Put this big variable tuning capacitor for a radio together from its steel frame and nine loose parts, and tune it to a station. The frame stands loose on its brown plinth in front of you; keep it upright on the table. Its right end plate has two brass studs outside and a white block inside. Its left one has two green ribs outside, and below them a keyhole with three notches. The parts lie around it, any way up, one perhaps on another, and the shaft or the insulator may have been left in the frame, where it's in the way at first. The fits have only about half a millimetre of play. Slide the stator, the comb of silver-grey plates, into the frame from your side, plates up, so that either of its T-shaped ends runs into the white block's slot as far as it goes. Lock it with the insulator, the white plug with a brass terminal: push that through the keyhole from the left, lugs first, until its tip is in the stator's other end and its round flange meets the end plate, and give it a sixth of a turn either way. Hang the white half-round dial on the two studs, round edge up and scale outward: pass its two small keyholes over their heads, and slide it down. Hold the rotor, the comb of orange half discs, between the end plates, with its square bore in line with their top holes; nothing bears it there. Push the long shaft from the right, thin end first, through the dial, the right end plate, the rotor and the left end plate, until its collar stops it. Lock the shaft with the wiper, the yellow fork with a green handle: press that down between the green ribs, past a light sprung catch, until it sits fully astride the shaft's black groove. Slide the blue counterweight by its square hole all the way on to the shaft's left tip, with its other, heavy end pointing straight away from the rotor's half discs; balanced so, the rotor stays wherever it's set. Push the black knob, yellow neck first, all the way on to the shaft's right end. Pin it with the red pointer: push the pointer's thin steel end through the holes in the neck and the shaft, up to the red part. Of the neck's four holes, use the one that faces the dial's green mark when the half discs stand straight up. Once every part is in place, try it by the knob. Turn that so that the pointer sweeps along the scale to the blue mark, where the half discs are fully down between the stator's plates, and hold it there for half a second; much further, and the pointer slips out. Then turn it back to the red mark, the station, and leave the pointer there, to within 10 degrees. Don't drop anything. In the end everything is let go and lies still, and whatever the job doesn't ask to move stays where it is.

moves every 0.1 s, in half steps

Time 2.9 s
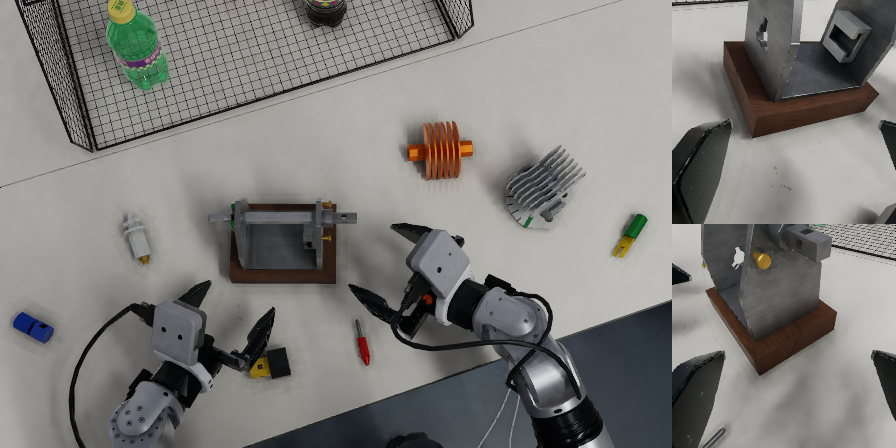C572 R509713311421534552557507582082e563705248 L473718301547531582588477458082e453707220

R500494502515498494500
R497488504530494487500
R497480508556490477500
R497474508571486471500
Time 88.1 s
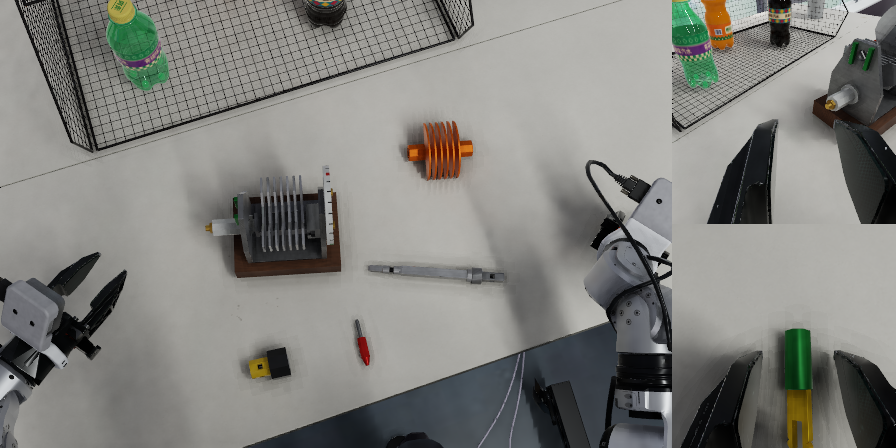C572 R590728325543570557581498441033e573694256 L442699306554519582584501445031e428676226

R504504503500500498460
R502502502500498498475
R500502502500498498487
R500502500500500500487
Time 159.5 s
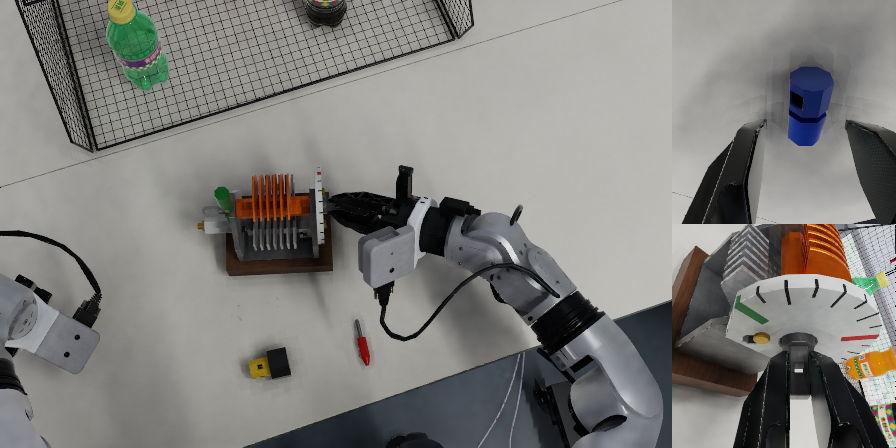C572 R497702323411531534497422563010e565688270 L410726295477597512455500411044e435667252

L492512501
L490516500
L488514498
L492508497500500502460
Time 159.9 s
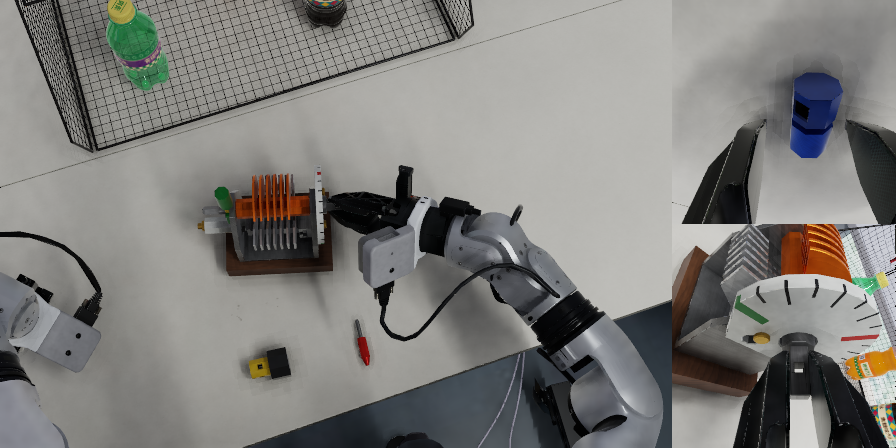C572 R497702323411531534497422563010e565688270 L410729296477597511456500410037e437669254

L494504497500500502460
L496500497500502502471
L496500499500500502481
L498500500500500502481
L496500499500500502481
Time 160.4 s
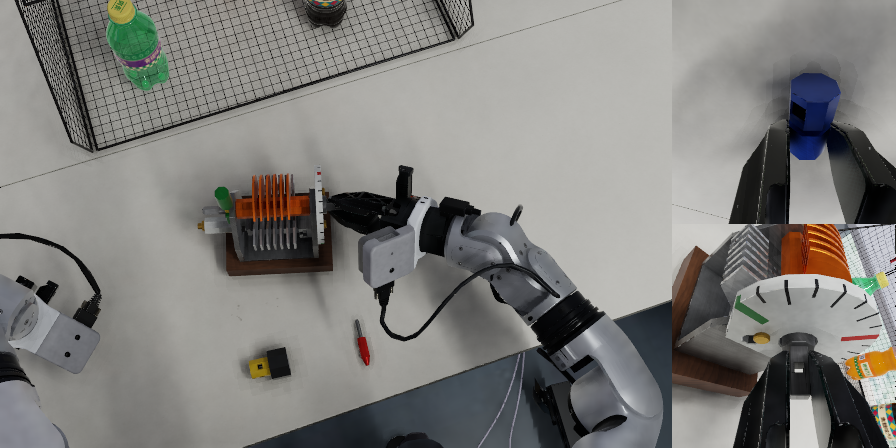C572 R497702323411531534497422563010e565688270 L409729295477597511456500410020e437669254

hold
hold
hold
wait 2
L500486500
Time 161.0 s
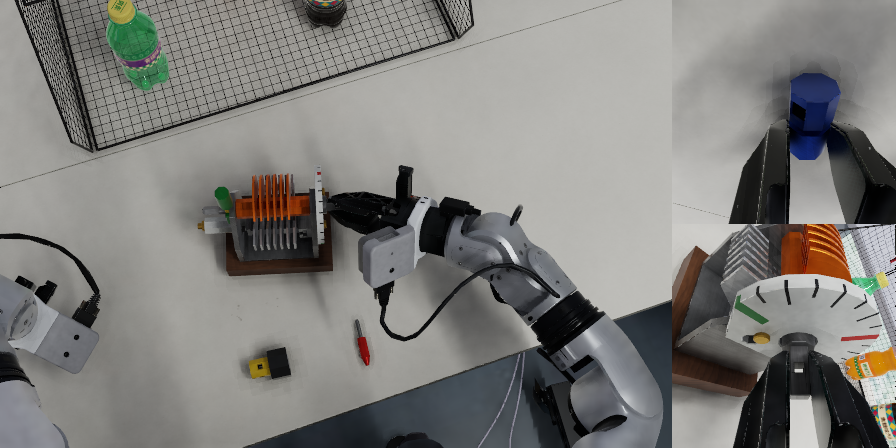C572 R497702323411531534497422563010e565688270 L409729295477597512456500410020e437669254

L502472500
L508462503509494497490
L513458510519486493490
L531454523533470483490
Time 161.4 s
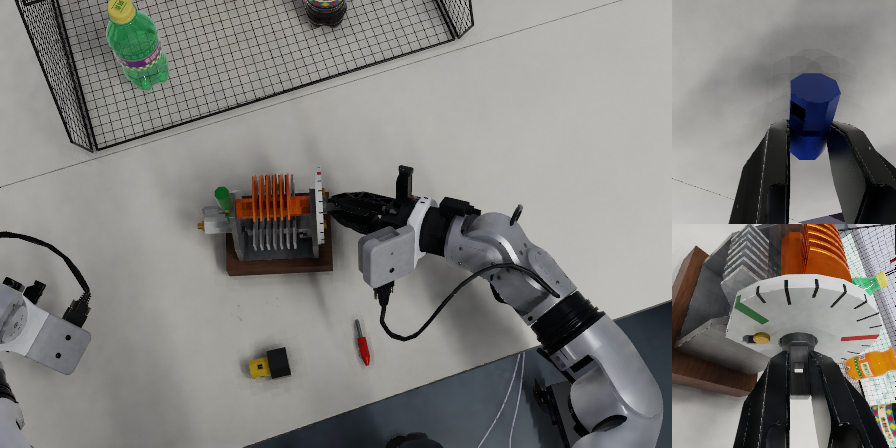C572 R497702323411531534497422563010e565688270 L408723294476596514461504408020e434665249

L551454536543460474490
L562454542546444465490
L571456550545438457490
L575458550538434449490
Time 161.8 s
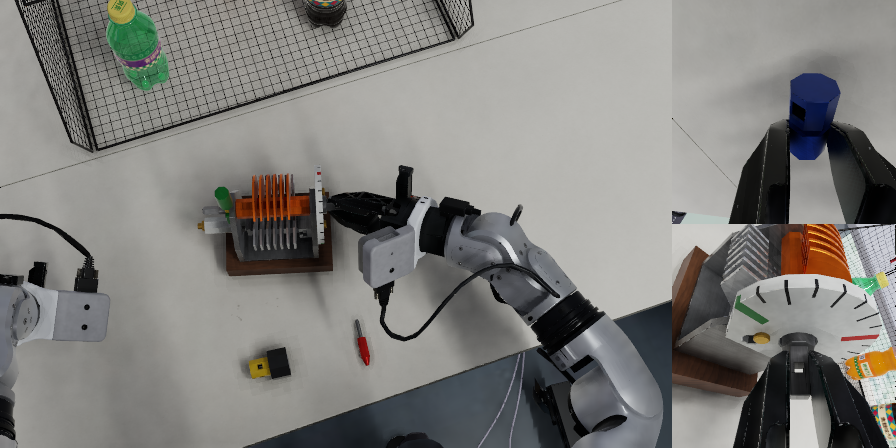C572 R497702323411531534497422563010e565688270 L417717300486595530495529404020e431662243

L573460548531432444490
L574464546522434439490
L576466544517438434490
L578468545509444429490
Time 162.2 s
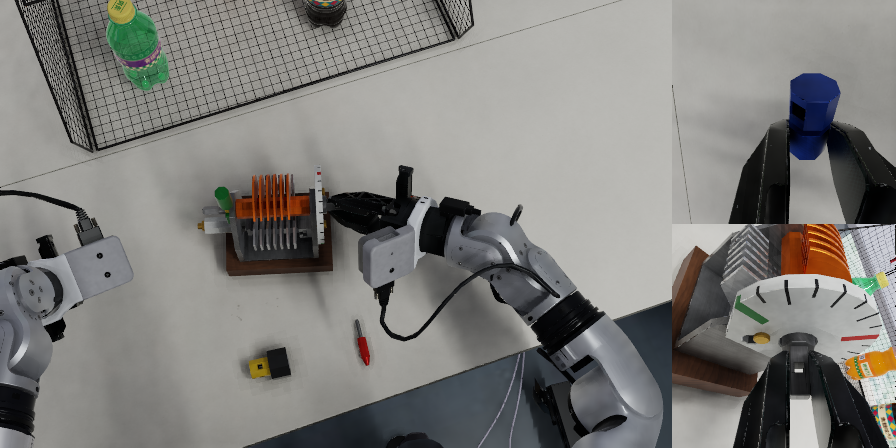C572 R497702323411531534497422563010e565688270 L430714306505593537542532415020e431663245

L576466542503446428490
L578468543498452423490
L577468539492454420490
L579468539489460419490
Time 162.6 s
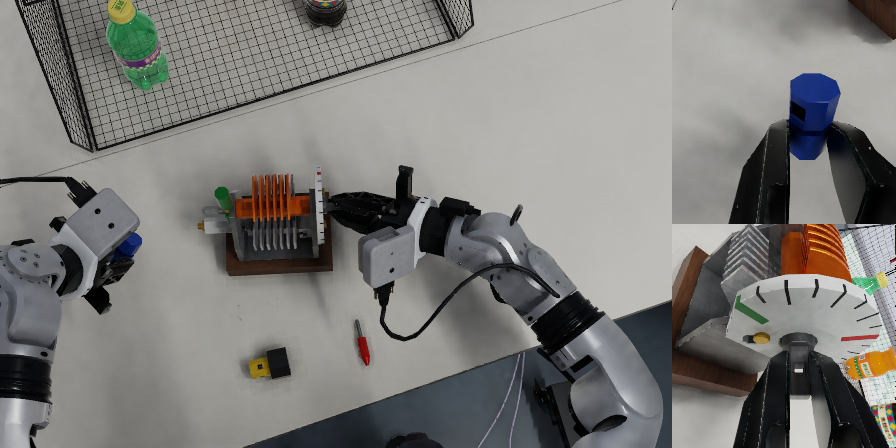C572 R497702323411531534497422563010e565688270 L441712311530587539570507429020e434666250

L579468537487466419490
L574470532488474425490
L565472524489478431490
L552474518492486448490
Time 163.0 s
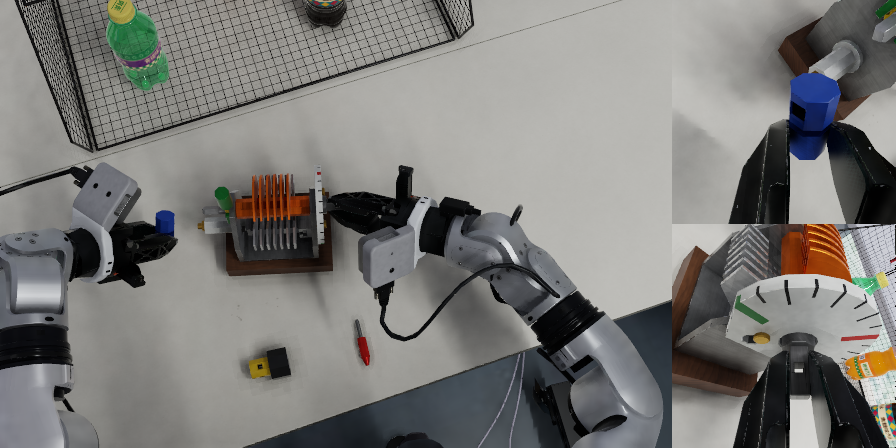C572 R497702323411531534497422563010e565688270 L453710316557573538577469445020e440669257

L542476515494492461490
L535478512500496476490
L533480509502498486490
L525482506505500493490
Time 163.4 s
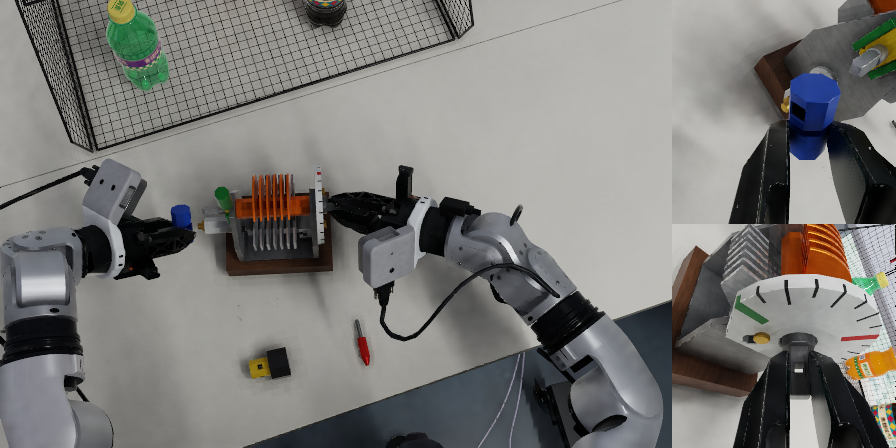C572 R497702323411531534497422563010e565688270 L459709318566565538574454451020e442670260

L517484505505502495490
L509484506505502495490
L507484505505502495490
L509484506505502497490
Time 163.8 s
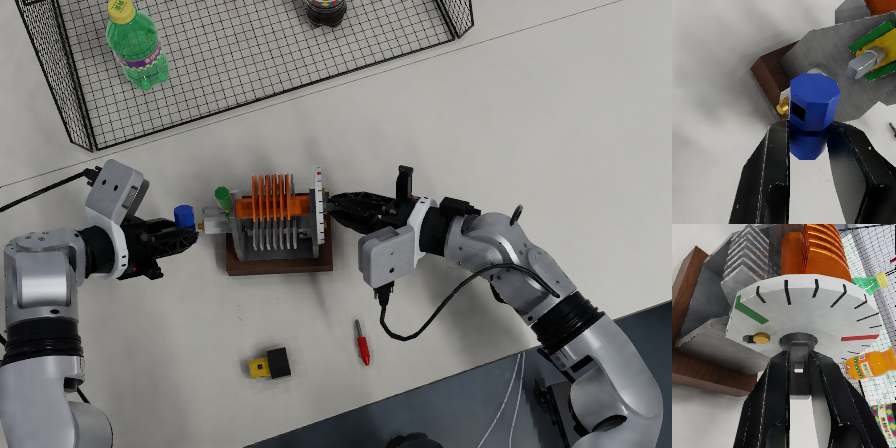C572 R497702323411531534497422563010e565688270 L460709317566564538574454451020e442670259

L509484506505504497490
L507486505
L504490503
hold
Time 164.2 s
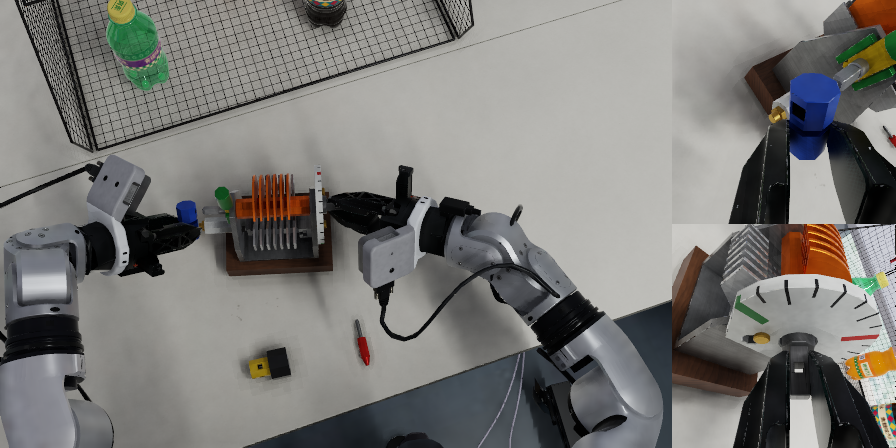C572 R497702323411531534497422563010e565688270 L461707318567563539573453449020e442670260

hold
hold
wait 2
L498498500500498502490
L502498500
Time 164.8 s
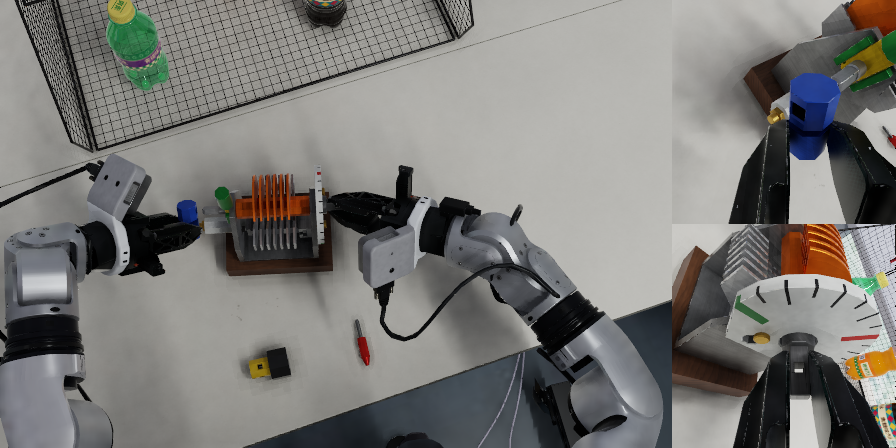C572 R497702323411531534497422563010e565688270 L461707318567563539573454449020e442670260

L506498501
L510500500
L508500499
L508500499
